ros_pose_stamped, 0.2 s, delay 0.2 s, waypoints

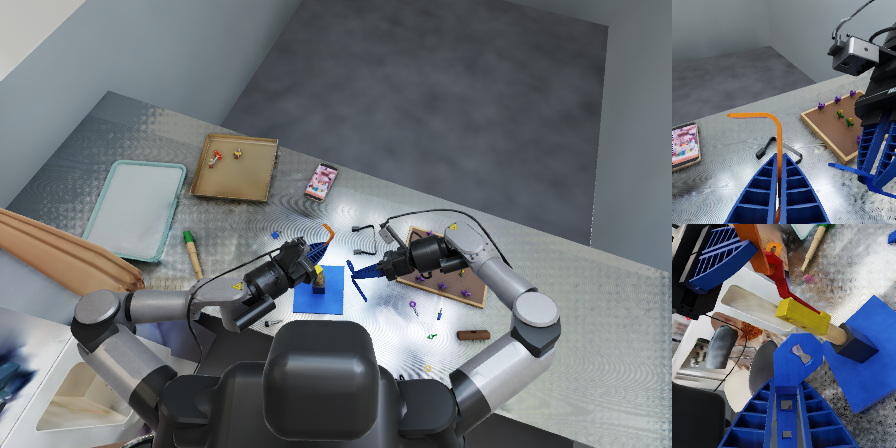R 339 -107 221, -15 91 -38, 59 -23 -78, 18. L 398 -16 277, 63 -71 -31, -74 -67 4, 3. Camera 30 -36 1193, 43 -1 -90, 1 -100 2
right_pose: {position: {x: 0.3390, y: -0.1070, z: 0.2212}, orientation: {x: -0.775, y: -0.300, z: -0.112, w: 0.545}}
right_gripper: {position: 0.0177}
left_pose: {position: {x: 0.3983, y: -0.0157, z: 0.2770}, orientation: {x: 0.745, y: -0.317, z: 0.531, w: 0.250}}
left_gripper: {position: 0.0033}

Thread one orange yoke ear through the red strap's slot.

right_pose: {position: {x: 0.3387, y: -0.1067, z: 0.2212}, orientation: {x: -0.775, y: -0.299, z: -0.113, w: 0.545}}
right_gripper: {position: 0.0000}
left_pose: {position: {x: 0.3969, y: -0.0111, z: 0.2756}, orientation: {x: 0.725, y: -0.304, z: 0.559, w: 0.263}}
left_gripper: {position: 0.0000}
